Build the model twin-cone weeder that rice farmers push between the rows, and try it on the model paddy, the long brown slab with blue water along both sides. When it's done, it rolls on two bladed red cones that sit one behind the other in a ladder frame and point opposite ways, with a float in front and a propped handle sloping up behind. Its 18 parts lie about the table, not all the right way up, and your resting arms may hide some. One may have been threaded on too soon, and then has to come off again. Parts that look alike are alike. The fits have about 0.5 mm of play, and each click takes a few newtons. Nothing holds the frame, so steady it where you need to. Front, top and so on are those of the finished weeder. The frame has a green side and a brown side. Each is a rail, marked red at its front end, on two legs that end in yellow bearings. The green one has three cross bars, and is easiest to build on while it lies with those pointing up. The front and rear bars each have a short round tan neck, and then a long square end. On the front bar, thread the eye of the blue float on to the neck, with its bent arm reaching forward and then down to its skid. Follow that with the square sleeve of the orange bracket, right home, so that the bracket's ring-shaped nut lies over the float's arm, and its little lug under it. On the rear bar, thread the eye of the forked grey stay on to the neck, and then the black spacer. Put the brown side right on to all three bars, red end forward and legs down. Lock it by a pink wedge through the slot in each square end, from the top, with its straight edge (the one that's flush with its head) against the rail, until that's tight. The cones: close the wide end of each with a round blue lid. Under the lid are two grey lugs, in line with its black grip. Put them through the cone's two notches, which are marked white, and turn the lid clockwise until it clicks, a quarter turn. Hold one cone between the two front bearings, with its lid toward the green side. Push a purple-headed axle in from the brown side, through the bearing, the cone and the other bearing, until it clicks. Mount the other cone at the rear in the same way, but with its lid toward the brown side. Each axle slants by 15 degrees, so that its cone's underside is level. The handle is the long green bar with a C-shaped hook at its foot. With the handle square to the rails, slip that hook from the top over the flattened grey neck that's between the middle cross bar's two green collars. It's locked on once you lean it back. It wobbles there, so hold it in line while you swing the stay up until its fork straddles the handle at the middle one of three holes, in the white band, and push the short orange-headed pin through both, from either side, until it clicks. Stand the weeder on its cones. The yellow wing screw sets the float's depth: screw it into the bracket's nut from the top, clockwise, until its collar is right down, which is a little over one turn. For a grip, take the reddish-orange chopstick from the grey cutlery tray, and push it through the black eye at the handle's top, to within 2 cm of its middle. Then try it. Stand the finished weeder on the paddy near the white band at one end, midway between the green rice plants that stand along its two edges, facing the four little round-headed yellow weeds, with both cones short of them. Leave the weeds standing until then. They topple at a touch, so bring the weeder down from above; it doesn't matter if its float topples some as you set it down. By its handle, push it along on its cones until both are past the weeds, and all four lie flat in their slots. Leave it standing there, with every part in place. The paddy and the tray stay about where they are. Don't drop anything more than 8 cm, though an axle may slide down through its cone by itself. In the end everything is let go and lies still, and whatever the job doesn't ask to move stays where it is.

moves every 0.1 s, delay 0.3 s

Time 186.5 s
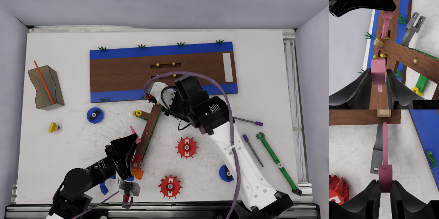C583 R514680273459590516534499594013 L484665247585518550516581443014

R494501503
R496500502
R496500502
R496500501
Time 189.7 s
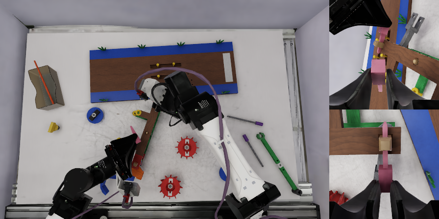C583 R506681276456589515533500595013 L484665247585518550516580443014

R502499499
R501499499
hold
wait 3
R501499499500500500514
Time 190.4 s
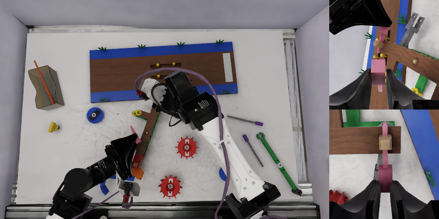C583 R507681276457589516533499594013 L484665247585518550516580443014

R501499499500500500514
R500500499500500500513
R499499501
R499498502
R498498502
R498499502
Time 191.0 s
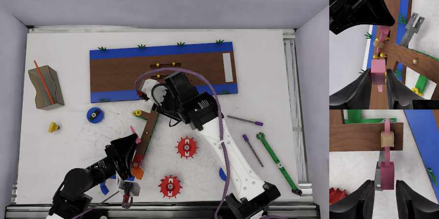C583 R507681275458589515533500594026 L484665247585518550516580443014

R499498502
R499499502
R504488499500500500500
R509477496499500499500
R510470496499508498500
R509469498500515497500
R511484495498532493512
